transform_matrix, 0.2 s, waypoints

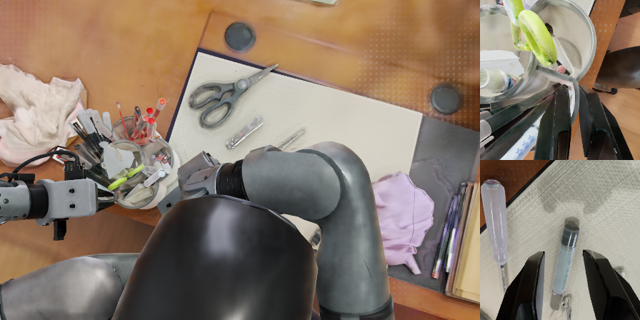R 147 64 52, 2 -7 -100, 62 78 -5, 28. L 68 231 81, 26 -56 -79, -92 -38 -4, 7. Camera 103 15 705, 16 5 -99, 33 -94 0
right matrix: -0.785 0.620 0.022 0.147 0.617 0.784 -0.075 0.064 -0.064 -0.045 -0.997 0.052; gripper: 0.028
left matrix: 0.279 -0.924 0.262 0.068 -0.738 -0.381 -0.556 0.231 0.614 -0.038 -0.789 0.081; gripper: 0.007

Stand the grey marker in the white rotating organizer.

right matrix: -0.783 0.621 0.029 0.149 0.618 0.783 -0.072 0.064 -0.067 -0.038 -0.997 0.052
left matrix: 0.280 -0.923 0.263 0.068 -0.739 -0.383 -0.555 0.231 0.613 -0.039 -0.789 0.081; gripper: 0.006
